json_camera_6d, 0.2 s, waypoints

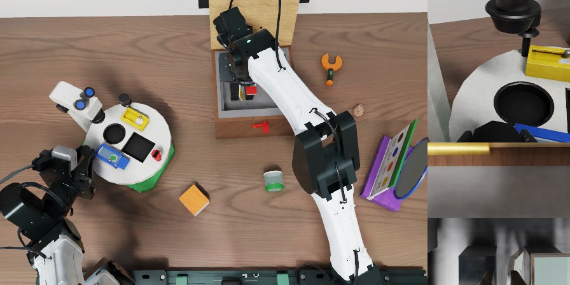R 64 -180 931, -1 -5 100, 100 -5 0, 9. L -279 22 798, 27 -78 56, 96 25 -11, 25. Camera 914, -2 -35 -94
{"right": {"position": [0.064, -0.180, 0.931], "rotation": [-0.051, -0.998, -0.045, 0.999, -0.052, 0.003], "gripper": 0.009}, "left": {"position": [-0.279, 0.022, 0.798], "rotation": [0.050, -0.569, -0.821, 0.962, 0.247, -0.113], "gripper": 0.025}}

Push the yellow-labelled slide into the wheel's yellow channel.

{"right": {"position": [0.067, -0.178, 0.933], "rotation": [-0.057, -0.997, -0.042, 0.998, -0.057, -0.006], "gripper": 0.008}, "left": {"position": [-0.279, 0.022, 0.798], "rotation": [0.051, -0.569, -0.821, 0.963, 0.246, -0.111], "gripper": 0.021}}
